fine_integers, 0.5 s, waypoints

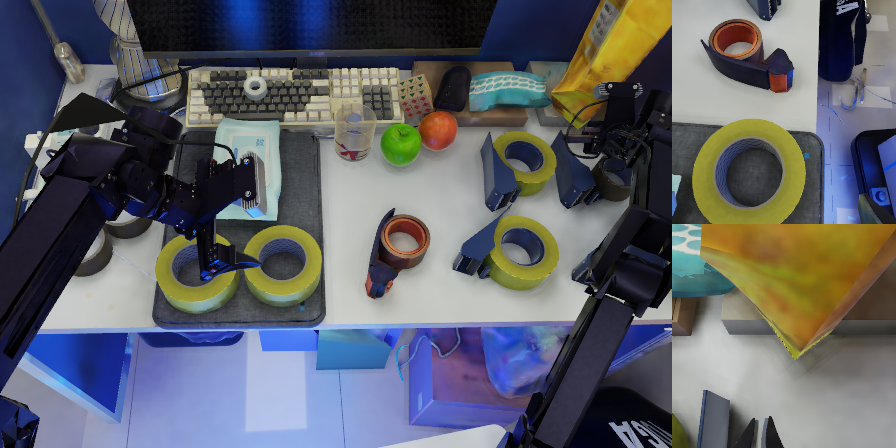R 546 -664 84, 74 -11 -67, -17 -99 -2, 0. L 354 -1 225, -6 -72 -69, -100 9 0, 87. Camera -14 -3 858, 49 -15 -86, -20 -98 6
54596,-66392,8438,28121,-2479,12576,0,35390,-120,22526,16587,-18104,7063,8710

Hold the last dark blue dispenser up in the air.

47188,-64924,11253,28415,323,14124,5080,35354,-119,22442,16543,-18089,7067,8735
